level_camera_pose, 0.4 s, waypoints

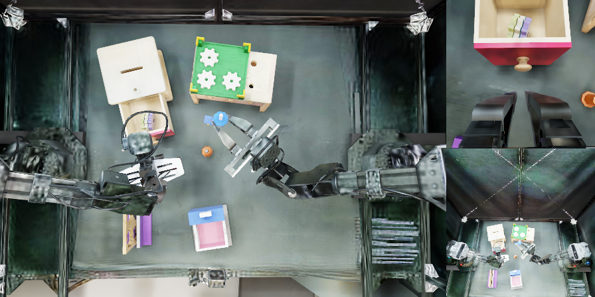R 5 665 99, -75 0 67, -67 0 -75, 17. L -164 811 19, -11 89 45, 97 0 23, 10. Camera 884, 2 100 6, 100 -2 0
R501666275425500567433500425017 L459703255489589545597500523010

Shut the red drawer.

R501666275425500567433500425000 L457705263489589545597500524009
